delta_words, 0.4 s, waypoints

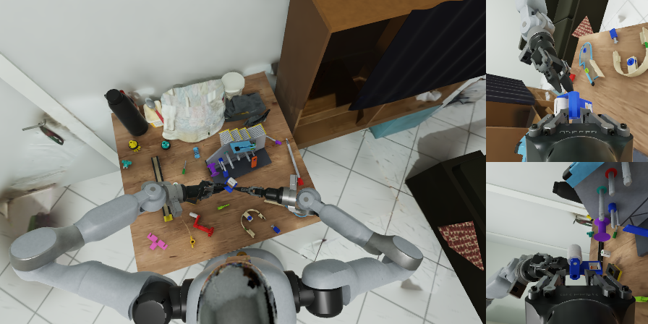R -37 1066 290, -97 13 19, 17 96 22, 31. L -86 1070 297, 85 46 25, -34 85 -40, 19. Camera 1264, -1 93 36, 100 1 0

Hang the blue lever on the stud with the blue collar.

R left 11 down 2 away 2 tipaway 0 L right 0 close 19
